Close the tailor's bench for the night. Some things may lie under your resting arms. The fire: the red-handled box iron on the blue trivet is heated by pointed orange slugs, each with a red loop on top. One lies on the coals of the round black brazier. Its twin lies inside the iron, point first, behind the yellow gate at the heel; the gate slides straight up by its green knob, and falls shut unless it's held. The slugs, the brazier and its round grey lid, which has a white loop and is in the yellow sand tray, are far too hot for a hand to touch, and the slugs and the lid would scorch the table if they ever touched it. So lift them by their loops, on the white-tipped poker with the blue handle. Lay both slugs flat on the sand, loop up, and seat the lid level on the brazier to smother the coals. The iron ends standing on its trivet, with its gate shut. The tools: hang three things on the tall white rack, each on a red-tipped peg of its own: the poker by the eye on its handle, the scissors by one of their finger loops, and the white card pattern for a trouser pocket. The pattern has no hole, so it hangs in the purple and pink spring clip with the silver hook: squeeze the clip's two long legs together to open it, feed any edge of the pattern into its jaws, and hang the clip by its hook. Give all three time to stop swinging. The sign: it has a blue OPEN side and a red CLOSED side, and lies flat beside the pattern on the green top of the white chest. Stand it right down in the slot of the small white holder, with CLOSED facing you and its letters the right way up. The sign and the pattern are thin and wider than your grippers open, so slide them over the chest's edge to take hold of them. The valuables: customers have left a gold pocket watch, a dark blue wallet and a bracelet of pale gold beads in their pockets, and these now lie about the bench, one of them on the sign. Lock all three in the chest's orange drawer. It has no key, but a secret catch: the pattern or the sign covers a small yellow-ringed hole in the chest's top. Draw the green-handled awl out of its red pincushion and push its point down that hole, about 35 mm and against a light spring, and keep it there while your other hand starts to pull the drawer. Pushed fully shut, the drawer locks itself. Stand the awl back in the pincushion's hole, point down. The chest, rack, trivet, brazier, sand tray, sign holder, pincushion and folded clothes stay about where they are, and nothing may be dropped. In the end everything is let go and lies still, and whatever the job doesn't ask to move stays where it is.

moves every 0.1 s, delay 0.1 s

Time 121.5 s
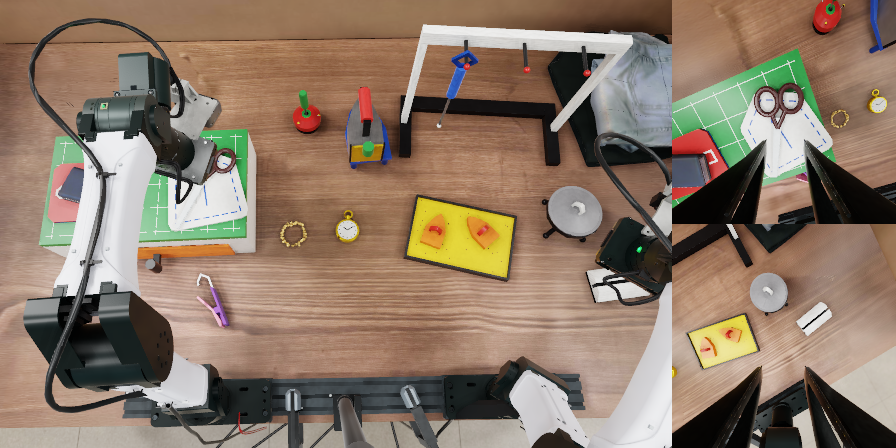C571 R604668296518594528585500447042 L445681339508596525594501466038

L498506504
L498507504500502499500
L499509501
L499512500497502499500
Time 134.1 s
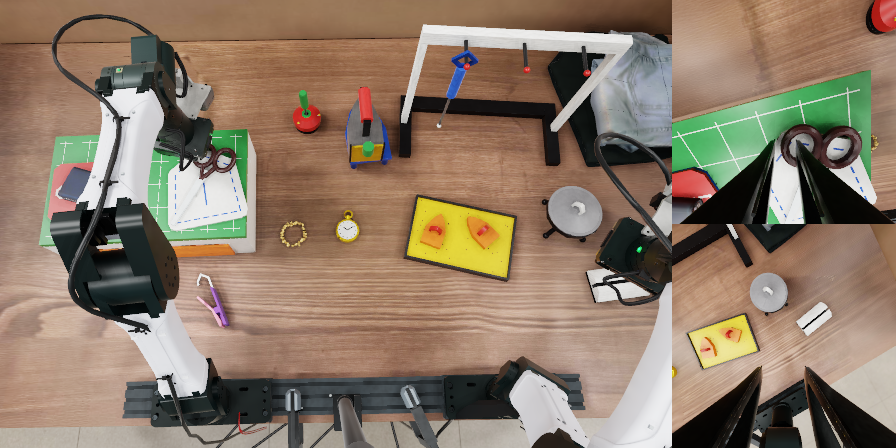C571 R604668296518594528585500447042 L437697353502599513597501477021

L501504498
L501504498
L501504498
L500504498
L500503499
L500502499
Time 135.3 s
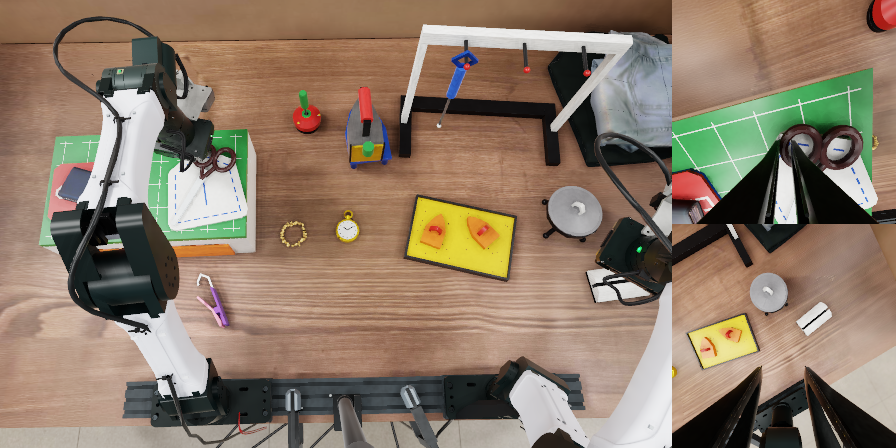C571 R604668296518594528585500447042 L438697352503599513597500477012

L500501499499500500489
L500501499499500500489
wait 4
L500490502501500500490
L500478505502500500490
L504461507504500499490
L507446513508500499490
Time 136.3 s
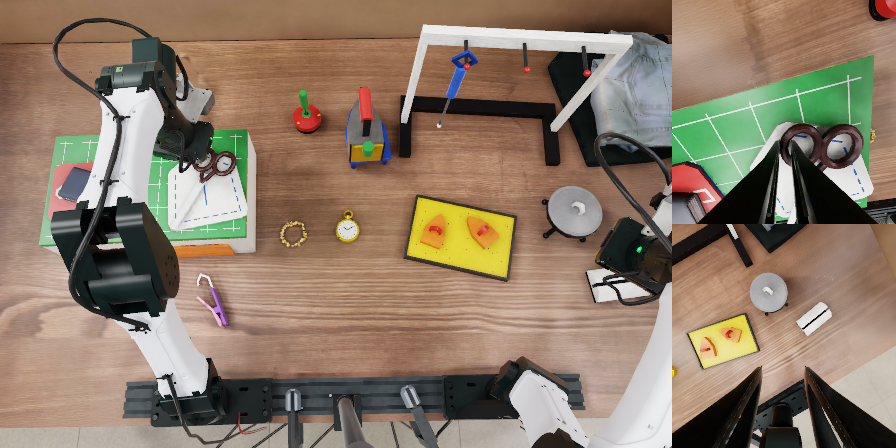C571 R604668296518594528585500447042 L438696350503600508597499477012

L520447513513498497490
L531456513517496495490
L543460509518495493490
L535462503515496493490
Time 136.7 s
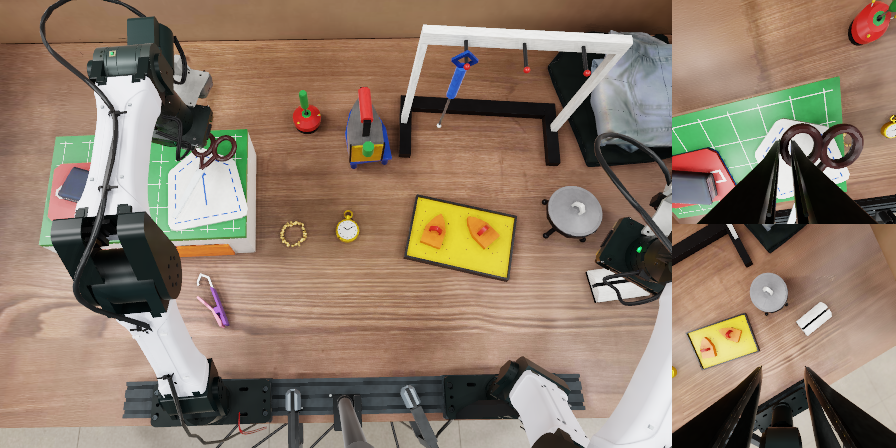C571 R604668296518594528585500447042 L440688353503599513598500479012

L536462501515495492490
L538465502517494491490
L545465501517494490490
L550462499518494489490
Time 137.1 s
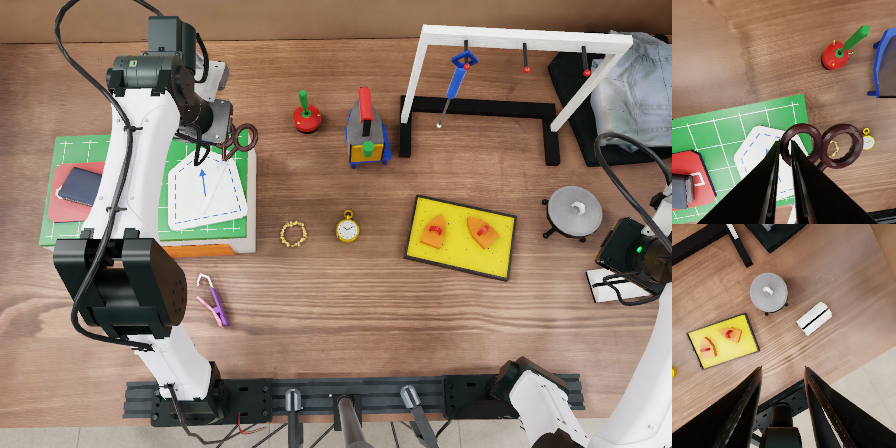C571 R604668296518594528585500447042 L452682354507596528599498484012

L549462499518493489490
L546464498517493489490
L545466498517492489490
L544467498518491489490
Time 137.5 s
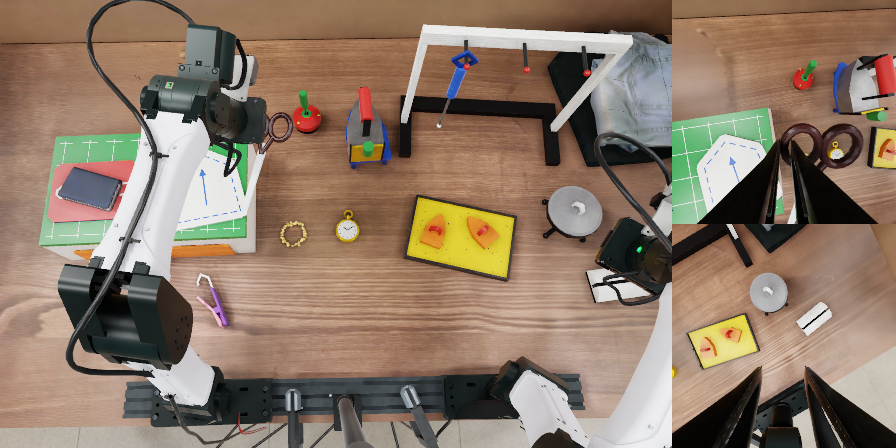C571 R604668296518594528585500447042 L465677355512590541599492487012

L541467497517491490490
L540467497517491490490
L539467498517491490490
L537468497516491490490
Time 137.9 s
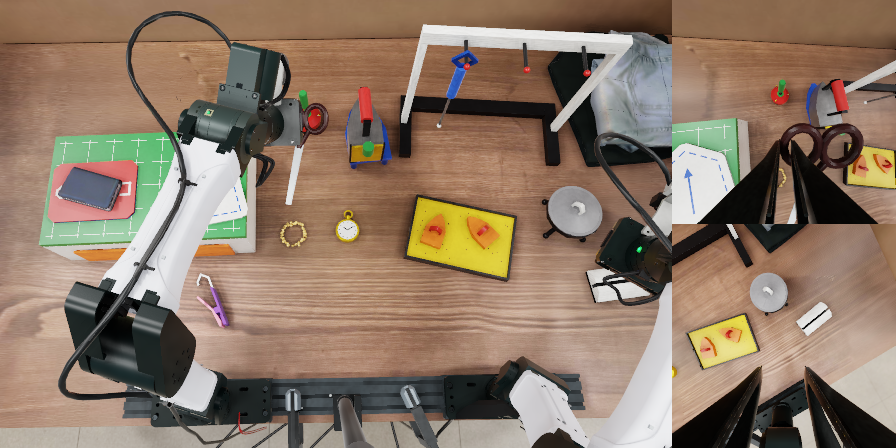C571 R604668296518594528585500447042 L480673355517582555598485491012

L537469497517491490490
L538469498518490490490
L535469497517490490490
L535470497517490490490
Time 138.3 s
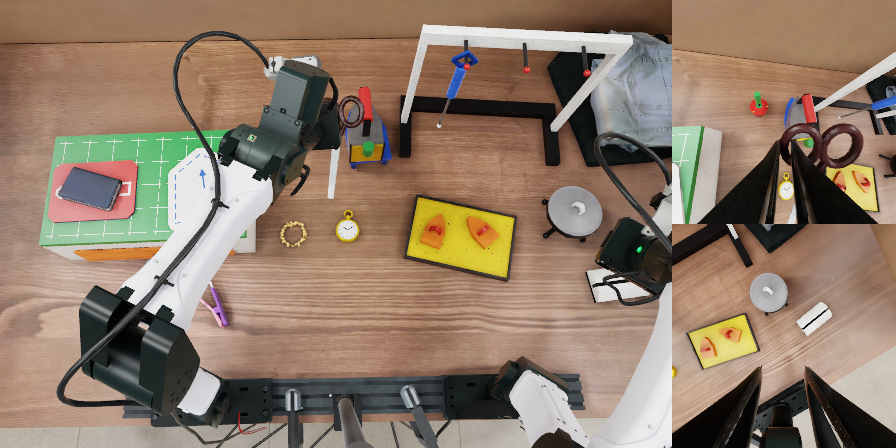C571 R604668296518594528585500447042 L497670356520570569597477495012

L534470498518489489490
L532472498517490490490
L533477498516490490490
L534481500516490491490
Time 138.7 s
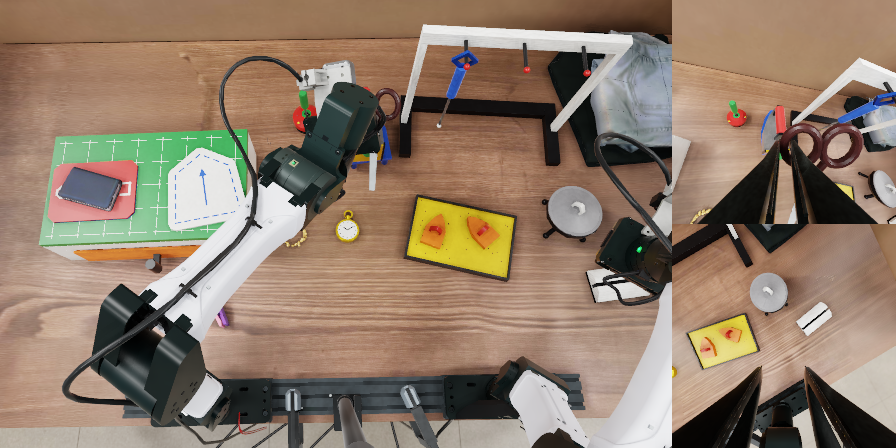C571 R604668296518594528585500447042 L510664356521555581595469496012

L533488500514490492490
L534493499513490493490
L534492499514490492490
L532490499514490492490
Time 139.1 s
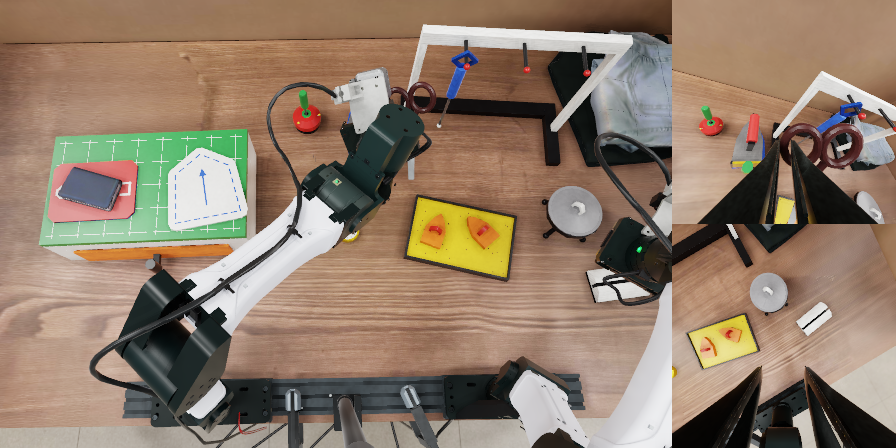C571 R604668296518594528585500447042 L524663356520540589592461497012

L533490499515490491490
L535487500516490491490
L533485500515490491490
L536481500515491491490
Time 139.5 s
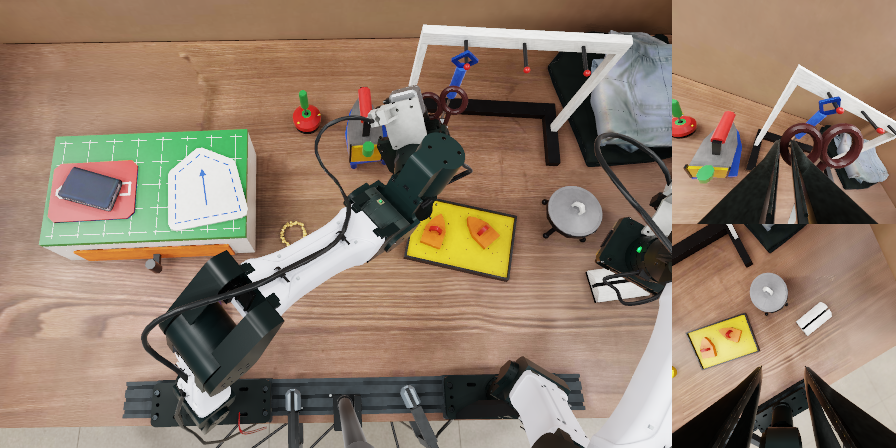C571 R604668296518594528585500447042 L537667356516527595590455498011

L537476500517490489490
L536476500517491489490
L536482498516491491490
L533484498514492493490
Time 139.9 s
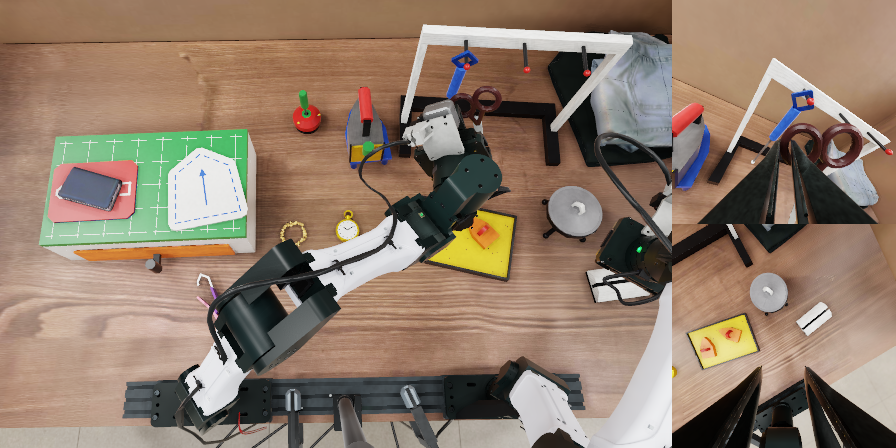C571 R604668296518594528585500447042 L550667357510510599584446496011

L530485497513493494490
L524483497511494495490
L517482503508495497490
L511480507506496498490
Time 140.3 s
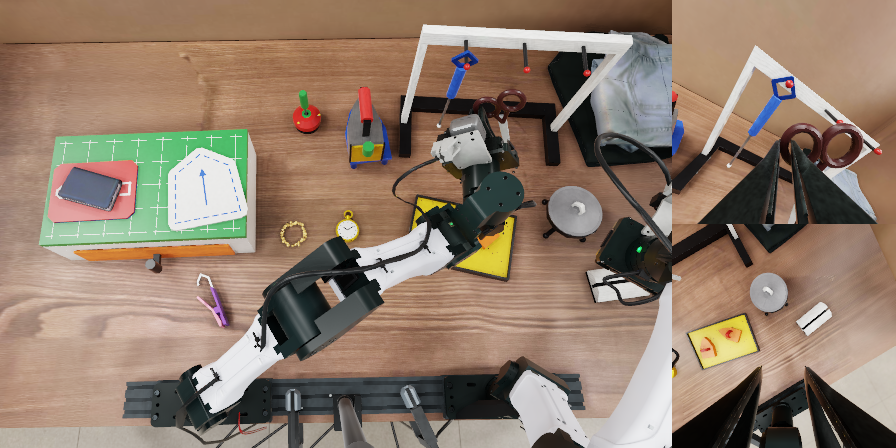C571 R604668296518594528585500447042 L559669358504498600582442495011

L508478509505498496490
L506478509505499496490
L506479508505499496490
L506480508505499496490
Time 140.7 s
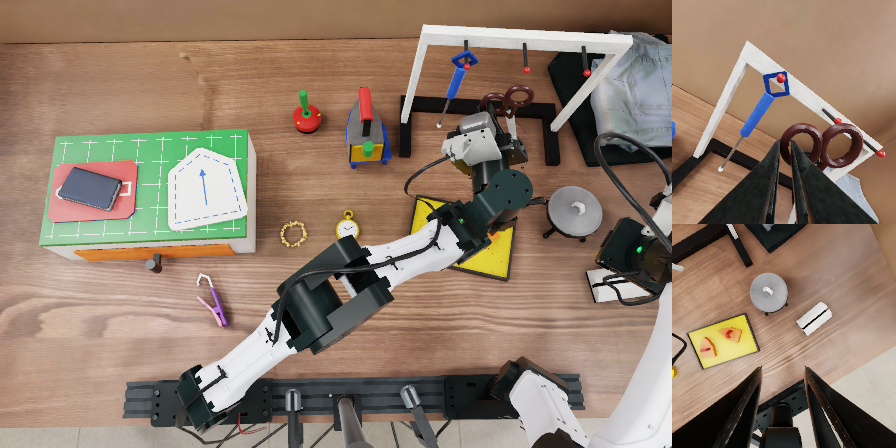C571 R604668296518594528585500447042 L562669360502496600582443496011

L504481509505499496490
L503480510505499496490
L502480508504499496490
L501479505504499496490
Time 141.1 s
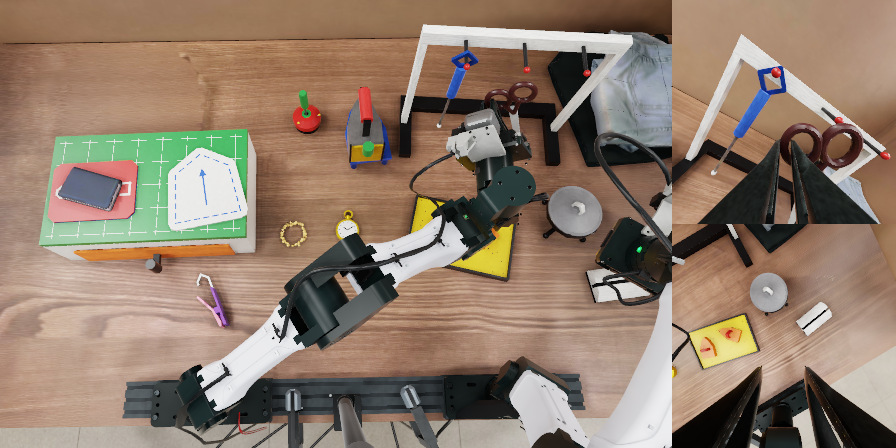C571 R604668296518594528585500447042 L564669362501494600582442495011

L500479503504500496490
L500480502504500496490
L500480502503500497490
L500481502503500497490
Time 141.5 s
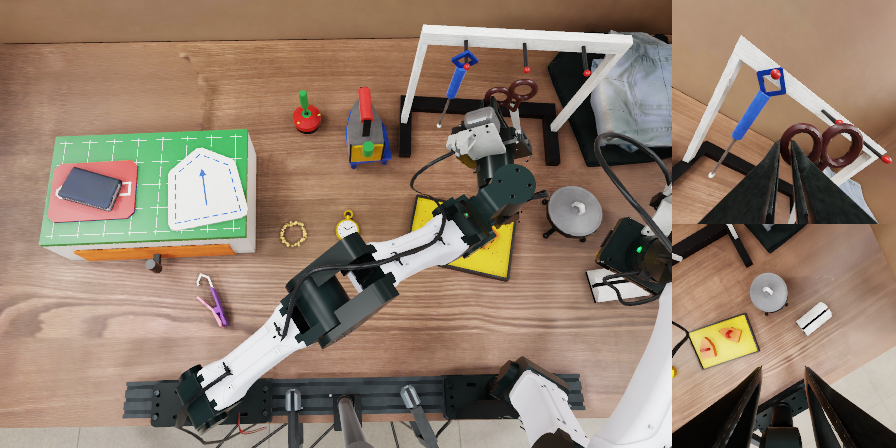C571 R604668296518594528585500447042 L564669363501493600581442495011

L500483502503500497490
L500488501
L500492501
L500496500
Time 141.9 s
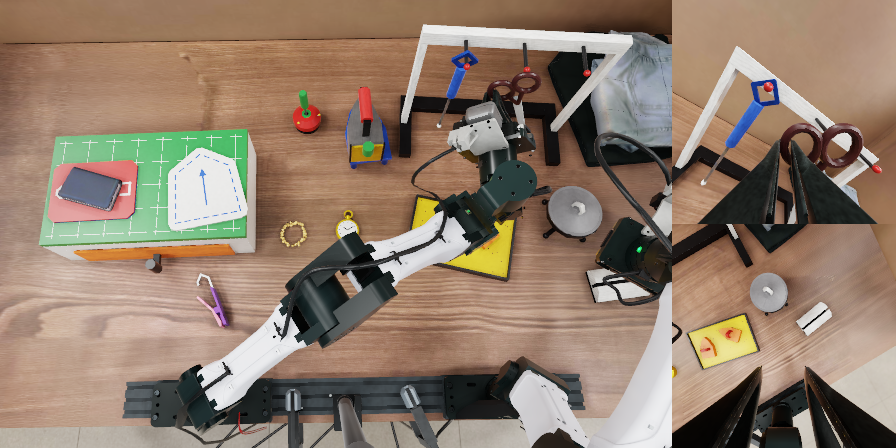C571 R604668296518594528585500447042 L564665363500491600580440494011

L501497500
L500498500
L501498500
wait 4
L502500506501501500490
L502501513502501501490
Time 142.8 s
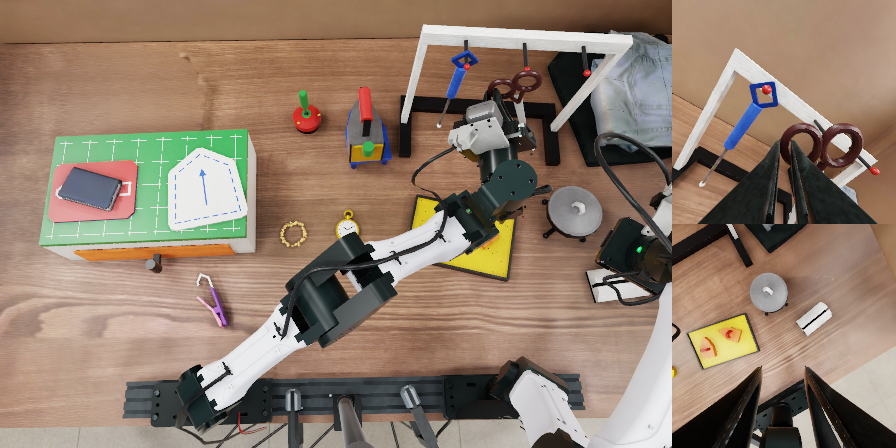C571 R604668296518594528585500447042 L564664363500490600579440494011

L503503519
L503509520
L504511516499501503490
L503509513
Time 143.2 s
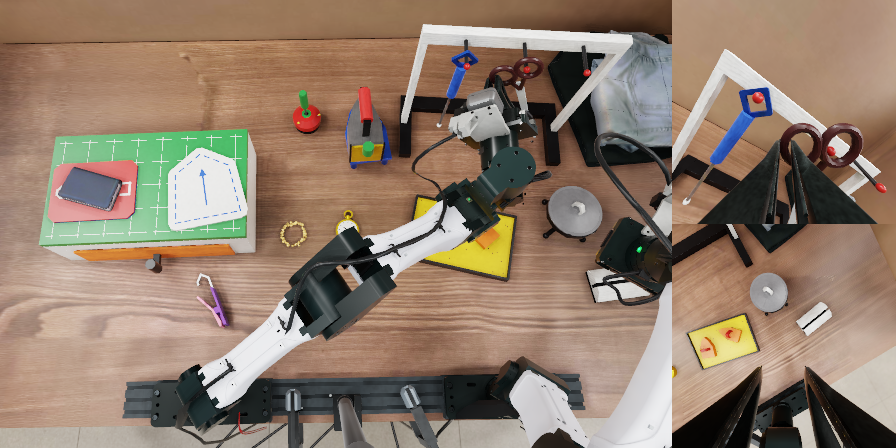C571 R604668296518594528585500447042 L565663369500488599579439493011

L501506511
L502508509
L503511507
L503514505
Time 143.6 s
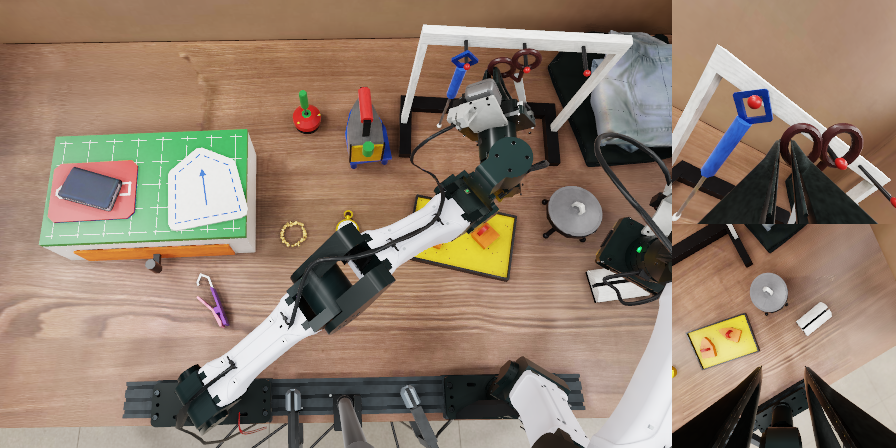C571 R604668296518594528585500447042 L564663372501488599579439492011

L503517503
L503517502
L502515502
L502510501
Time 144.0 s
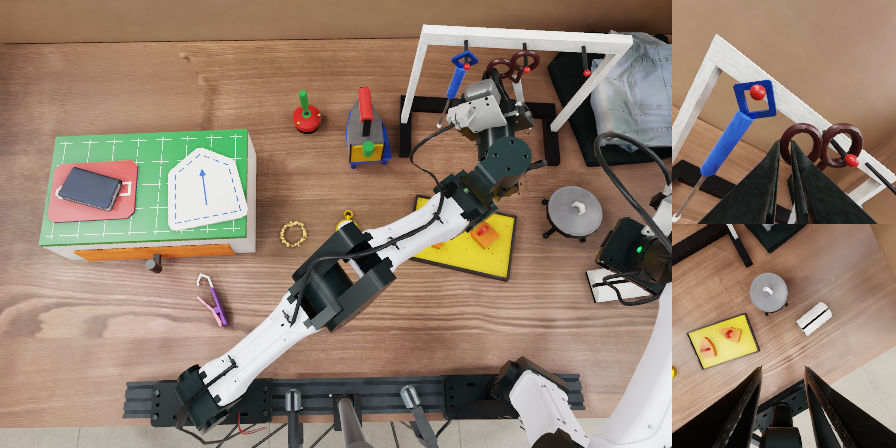C571 R604668296518594528585500447042 L565665373501488599580440492011

L501508501
L501508501
L501508501
L501507501
L501505500
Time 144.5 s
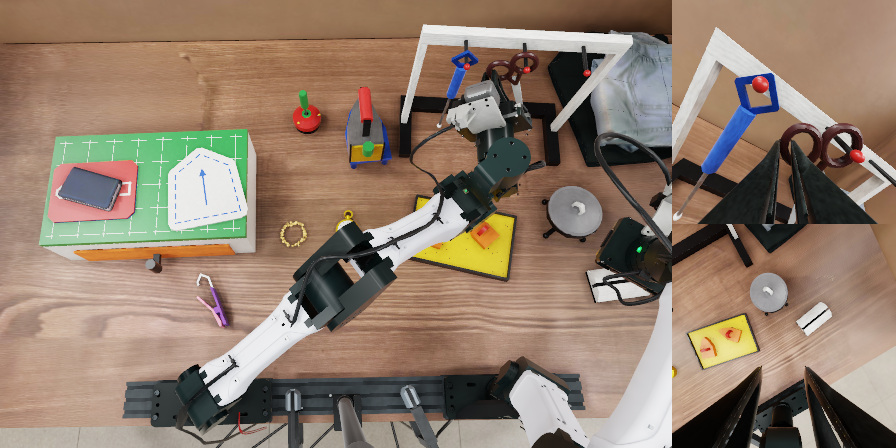C571 R604668296518594528585500447042 L565667373501489599580441492011

hold
hold
hold
L500499499500499500517
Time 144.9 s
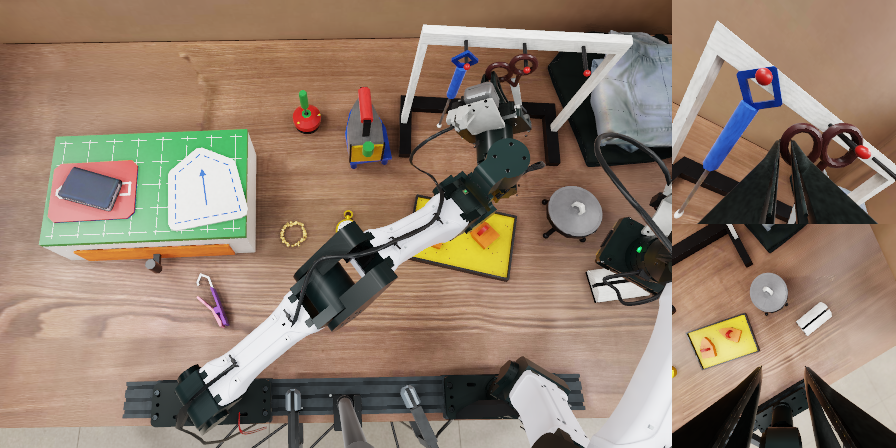C571 R604668296518594528585500447042 L565668373501489599580441492011

L500499500500499500517
L500500500500499500513
L500503500
L500505500
